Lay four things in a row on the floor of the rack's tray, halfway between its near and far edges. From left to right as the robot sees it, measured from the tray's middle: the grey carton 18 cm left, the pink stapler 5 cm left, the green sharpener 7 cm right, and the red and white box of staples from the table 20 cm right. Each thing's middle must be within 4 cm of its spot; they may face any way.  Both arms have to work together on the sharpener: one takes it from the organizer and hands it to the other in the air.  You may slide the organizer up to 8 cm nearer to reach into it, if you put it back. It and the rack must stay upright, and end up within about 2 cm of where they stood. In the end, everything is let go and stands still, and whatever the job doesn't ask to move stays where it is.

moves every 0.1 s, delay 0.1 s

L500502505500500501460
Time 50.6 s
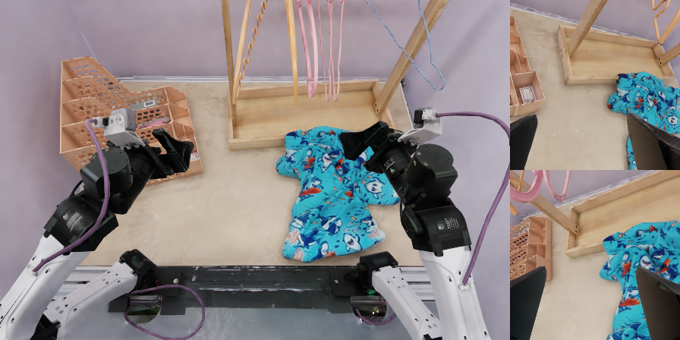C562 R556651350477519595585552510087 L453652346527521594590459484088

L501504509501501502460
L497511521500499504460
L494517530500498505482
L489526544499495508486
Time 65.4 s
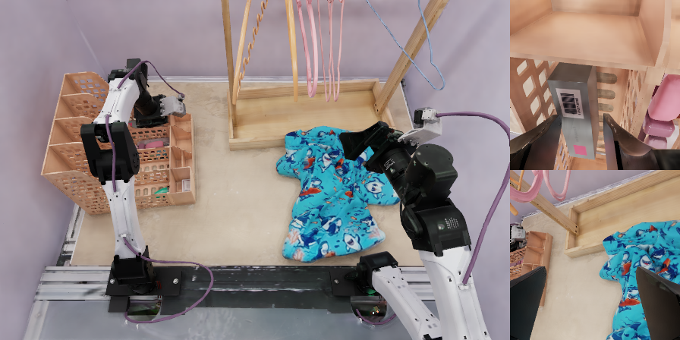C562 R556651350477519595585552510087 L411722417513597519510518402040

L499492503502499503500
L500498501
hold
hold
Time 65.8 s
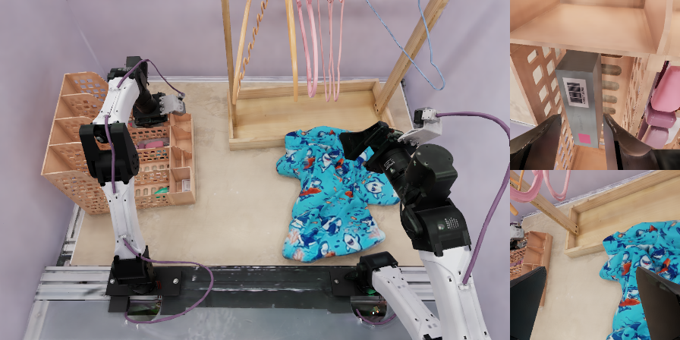C562 R556651350477519595585552510087 L411719417510597522509521403040

hold
hold
R505506498498502498500 L500503502
R511512496496504497500 L500505504501500499500
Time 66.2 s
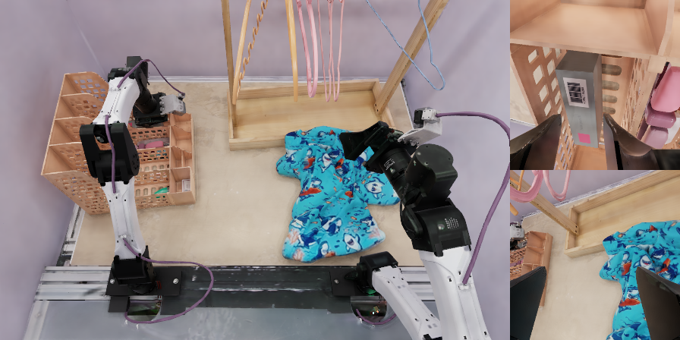C562 R556651350477519595585552510087 L411719417510597522510521403040

R521522492492508494500 L499508505
R531530489490512492500 L499510506
R543540486487517488500 L499513504
R551544483485521486500 L500516503
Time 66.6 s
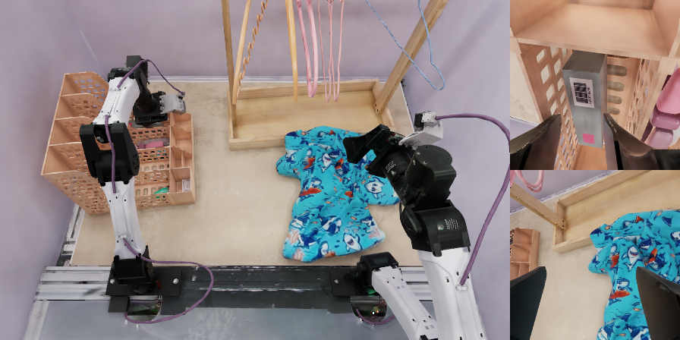C562 R562658349486528595587549499087 L411718419510596524510524403040

R559549481483524484500 L500518501
R564550480482526483500 L500520500
R565552480482527483500 L500522499497500499500
R562549480482526483500 L500524499496500499500
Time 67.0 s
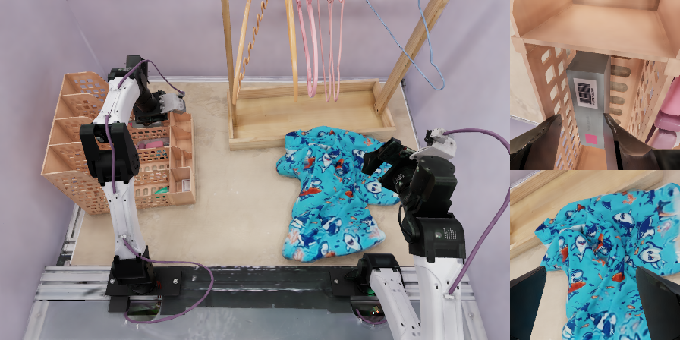C562 R577670345510540591589537473087 L411718419510596525510524403040

R556542481485523484500 L500523499496501499500
R552536482486521486500 L500522499496501499500
R547531484488519487500 L500523495493501500500
R542525487491517488500 L500524491490501500500
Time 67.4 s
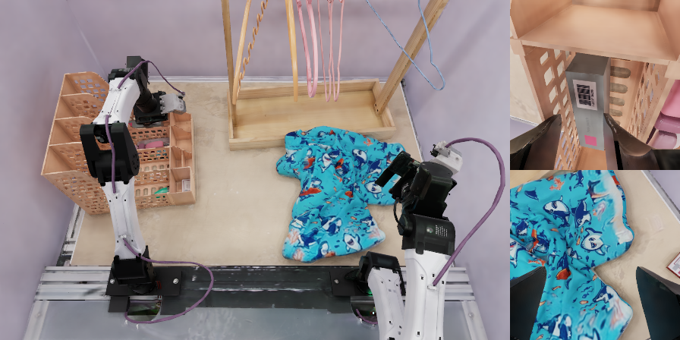C562 R593685339535553577583519448087 L411719419510596525510524403040

R534519491493513490500 L500524490488502501500
R530515493494511492500 L500521489487502501500
R523510496496509494500 L500519491489502501500
R518507497497507495500 L501518494490502501500
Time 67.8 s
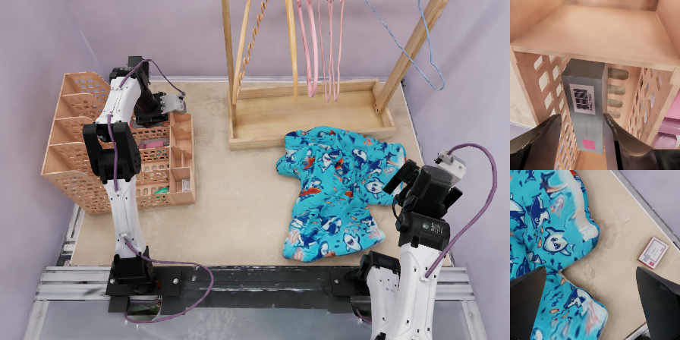C562 R602693336548557567577509437087 L410721419509597521510520403040

R512503498499504496500 L502518494492502501500
R510499499500504496500 L502518494493502501500
R508497499500503497500 L502518494494502500500
R506497500500502497500 L501517494494502500500
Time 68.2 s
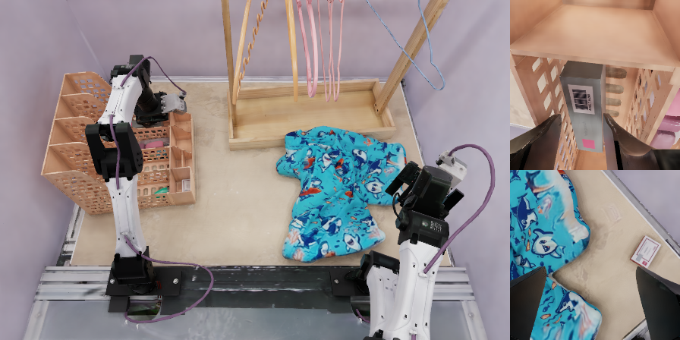C562 R604695335551558564575506435087 L411721419508598518510517402040

R506497500500502497500 L501517494494502500500
R506497500500502497500 L501517494494502500500
R505498500500502498500 L501516495495502500500
R504498500 L500511496496502500500
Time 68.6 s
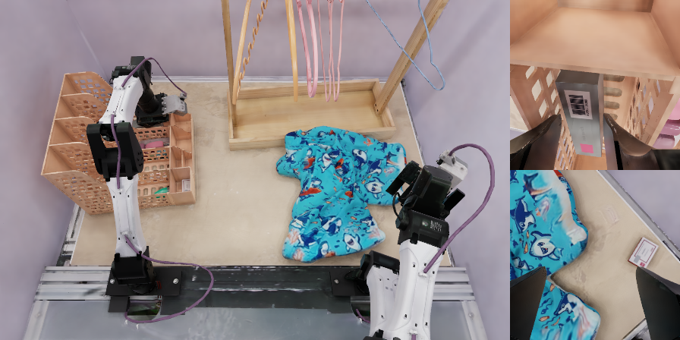C562 R605695335552557564575505434087 L411723419508598516509515402040

R502499500 L500504498
hold
hold
hold
